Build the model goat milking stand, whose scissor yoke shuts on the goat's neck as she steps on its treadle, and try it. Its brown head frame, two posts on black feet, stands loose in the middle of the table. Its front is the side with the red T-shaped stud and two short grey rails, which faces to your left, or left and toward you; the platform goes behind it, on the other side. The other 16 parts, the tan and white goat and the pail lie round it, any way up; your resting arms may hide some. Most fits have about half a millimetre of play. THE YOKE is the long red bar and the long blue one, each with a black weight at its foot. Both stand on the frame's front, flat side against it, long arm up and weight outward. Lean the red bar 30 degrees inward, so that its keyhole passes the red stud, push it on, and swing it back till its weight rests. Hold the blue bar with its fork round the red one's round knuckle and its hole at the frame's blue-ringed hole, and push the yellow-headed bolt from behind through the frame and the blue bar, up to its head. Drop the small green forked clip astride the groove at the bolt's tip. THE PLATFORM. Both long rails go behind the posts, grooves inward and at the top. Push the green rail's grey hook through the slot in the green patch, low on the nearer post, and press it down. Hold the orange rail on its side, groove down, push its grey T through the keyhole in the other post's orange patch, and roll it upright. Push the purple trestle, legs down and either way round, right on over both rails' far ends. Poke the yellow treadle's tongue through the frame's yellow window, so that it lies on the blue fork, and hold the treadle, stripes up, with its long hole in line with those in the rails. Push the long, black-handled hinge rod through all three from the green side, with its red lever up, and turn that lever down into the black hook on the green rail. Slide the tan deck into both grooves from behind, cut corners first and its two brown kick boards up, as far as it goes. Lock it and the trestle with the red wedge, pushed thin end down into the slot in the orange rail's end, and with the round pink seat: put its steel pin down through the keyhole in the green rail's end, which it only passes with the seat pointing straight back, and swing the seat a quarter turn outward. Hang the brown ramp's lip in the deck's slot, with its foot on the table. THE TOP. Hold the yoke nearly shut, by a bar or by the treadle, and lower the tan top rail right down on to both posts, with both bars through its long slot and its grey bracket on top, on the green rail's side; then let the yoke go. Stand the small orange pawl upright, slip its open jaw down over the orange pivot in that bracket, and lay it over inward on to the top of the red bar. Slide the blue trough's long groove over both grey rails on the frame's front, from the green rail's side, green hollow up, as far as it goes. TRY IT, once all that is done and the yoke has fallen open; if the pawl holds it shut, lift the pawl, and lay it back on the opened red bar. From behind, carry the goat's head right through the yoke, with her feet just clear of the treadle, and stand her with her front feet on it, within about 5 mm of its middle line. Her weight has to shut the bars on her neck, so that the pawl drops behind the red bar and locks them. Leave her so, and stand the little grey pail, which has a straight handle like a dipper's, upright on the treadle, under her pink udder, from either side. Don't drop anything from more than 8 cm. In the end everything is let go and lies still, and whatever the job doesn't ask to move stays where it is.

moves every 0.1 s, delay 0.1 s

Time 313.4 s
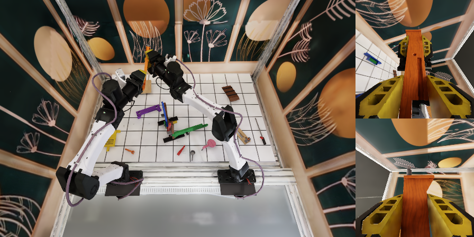C560 R457636412431476569478597511038 L462640385550501587524404487038

hold
hold
hold
L500500500500500499514
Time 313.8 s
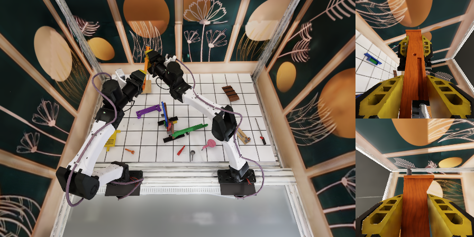C560 R457636412431476568477597511038 L462640385550501587525404486038

L501501500499501499512
L498503492498501499511
L495506485497502501500
L487504473499501501500
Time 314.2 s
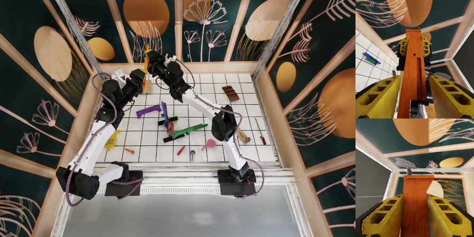C560 R457636412432475568476596512038 L462640384550500587523404487049

L480500463500500501500
L483502471
L493505483
L500512494495502502500
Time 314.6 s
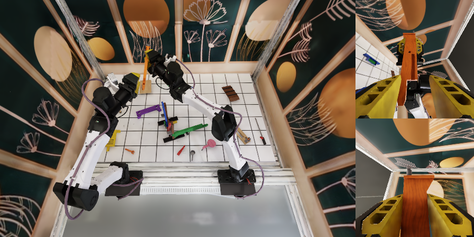C560 R457636412431474568476596512038 L456636376549495587522404483049

L501518499494502502500
L501517499494502502500
L500516500494501502500
L500512499495501502500
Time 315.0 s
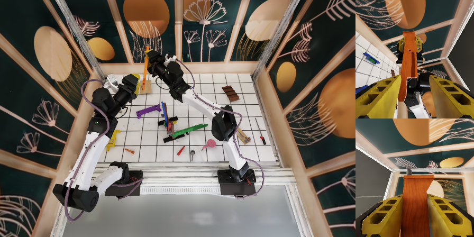C560 R457636412431474568476596512038 L457637375550496587522404483049

L500507499497501502500
L500504499
hold
hold
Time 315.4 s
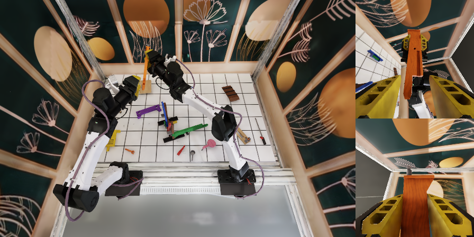C560 R457636412431475568476596511038 L457640375551501586523403487049

L500498500
R501498499 L500498500
R501498499 L500498500
R501498499 L500498500
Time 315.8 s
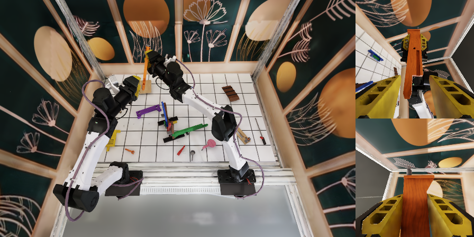C560 R457637412431476568477597511038 L457640375551501586523404487049

R501498499 L500498500
R501498499 L500498500
R501497499 L500498500
R501498499 L500498500
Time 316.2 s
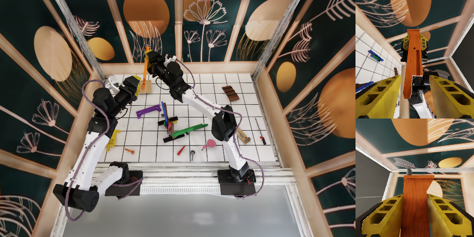C560 R457637412431476568477597511038 L457640375551501586524404487049

R498508503502500487490 L500508493503505509500
R495519507505501474490 L500519487505510519500
R496530510509500463490 L501537492507515529490
R499535512512497457490 L505551498508518535490
R501550514513495453490 L508563506509522538483
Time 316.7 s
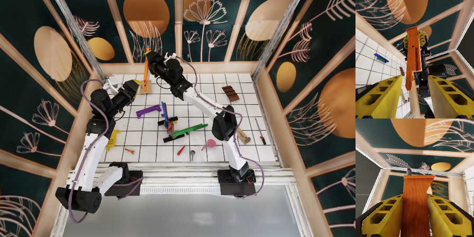C560 R458640414429488569499599517038 L455644373556505583539411479042

R501562514513492451490 L509570511510524539488
R503573511513489451490 L508572512513527538481
R505577508513486451490 L508571509516529536487
R509575503513482452490 L508569505521532532485
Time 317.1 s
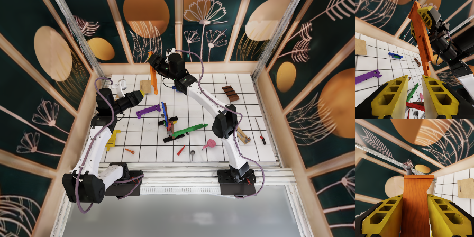C560 R462654419426512566541586530038 L456665378567521571563433461018

R513571499513479454490 L508567502525534529491
R517568495513475457490 L509564500530535524500
R521567491512472458490 L509559498535536521500
R524567486511467461490 L511557496540535517500
